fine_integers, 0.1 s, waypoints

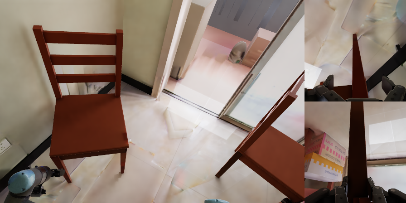R 220 -1049 365, 53 -68 -51, 77 64 -5, 36. L 379 353 409, 47 -2 -88, 1 100 -2, 87. Camera -10 8 1447, 66 -15 -74, -5 -99 16
22012,-104914,36485,8832,19703,-5726,3648,37863,35346,40921,84,26491,-289,8747

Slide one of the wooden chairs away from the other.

21922,-106639,36223,8492,19790,-5513,5,37864,35345,40923,84,26490,-290,8760
